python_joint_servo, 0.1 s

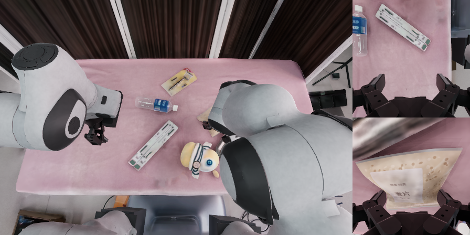R joints 26 26 -11 -133 126 163 -4, 513 -143 13, 45 30 -84, -55 84 0, 85. L joints -1 -42 -1 -153 -1 112 45, 330 238 314, 2 0 -100, -100 3 -2, 85. Camera 131 -4 873, 40 4 -92, 8 -100 -1
right.servo_j([0.454, 0.446, -0.199, -2.321, 2.198, 2.838, -0.077])
right.gripper.move(0.085)
left.servo_j([-0.015, -0.734, -0.013, -2.671, -0.012, 1.952, 0.786])
left.gripper.move(0.085)

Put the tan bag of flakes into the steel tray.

right.servo_j([0.455, 0.453, -0.201, -2.314, 2.199, 2.841, -0.079])
